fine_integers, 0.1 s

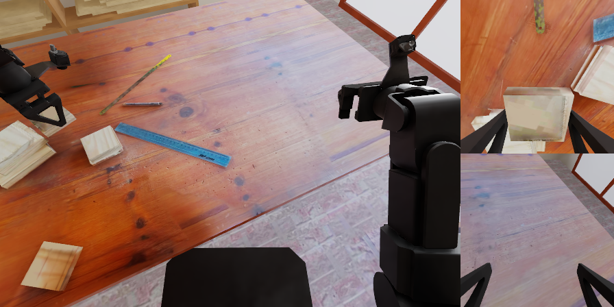R 552 -274 109, 84 -10 -54, -1 -99 16, 99. L 523 426 75, 0 0 -100, -59 -80 0, 65. Base. Camera 216 25 433, 49 0 -87, -1 -100 0
55159,-27406,10858,26292,1027,14291,9949,52333,42639,7453,29830,-9822,0,6500,0,0,0

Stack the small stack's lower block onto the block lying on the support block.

55157,-27395,10848,26300,1032,14275,9932,51236,39943,7547,29235,-11306,99,4942,-2,0,-2
